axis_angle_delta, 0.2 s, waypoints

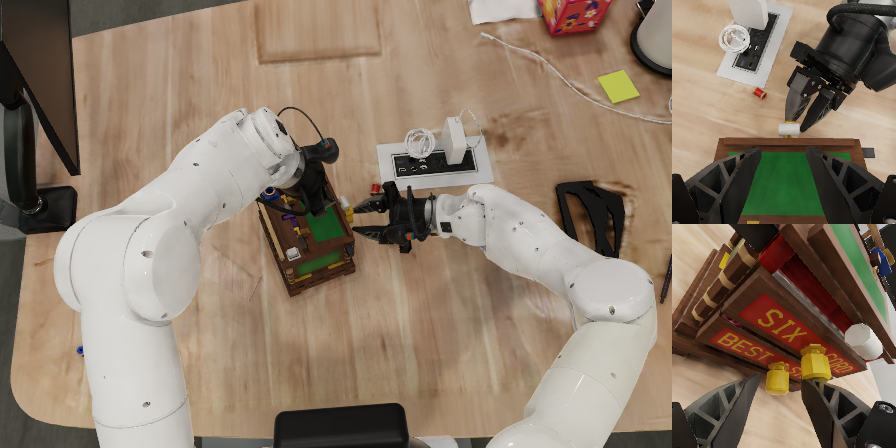R 508 -66 76, 22 85 -47, 67 22 71, 34. L 508 -3 202, 14 -42 -90, -95 -32 0, 37. Camera 16 -1 1169, 40 -2 -91, -7 -100 -1

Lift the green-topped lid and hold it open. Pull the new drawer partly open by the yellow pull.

right position: 0.2 -0.7 -0.2; rotation: -0.69 0.02 -0.73 0.6; gripper: 3.4
left position: 0.0 -1.7 -2.3; rotation: 0.91 0.16 -0.39 1.2; gripper: 3.8
